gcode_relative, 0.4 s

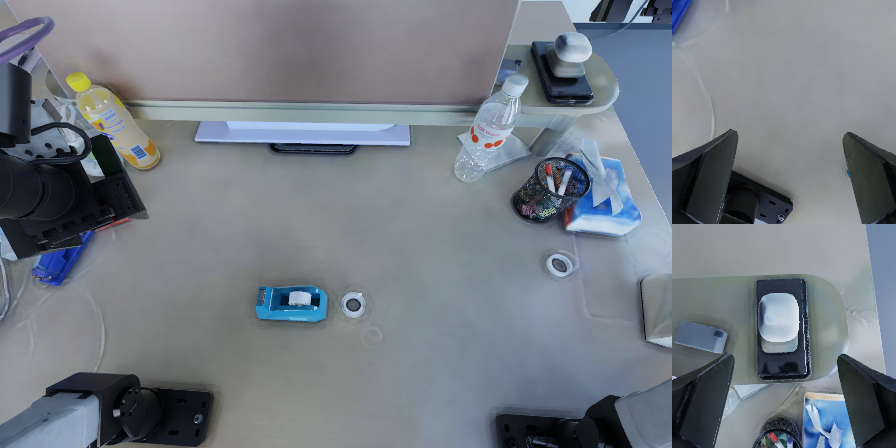R 547 -373 288, 87 -4 -49, -5 -100 -1, 86. L 232 344 185, 44 26 -86, 50 -87 -1, 87. Camera 55 5 554, 46 6 -89, 6 -100 -3

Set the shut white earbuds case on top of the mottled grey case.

T1 G91 G1 X-19.7 Y-2.0 Z-3.6 A-0.1 B0.2 C-0.1 S86.6
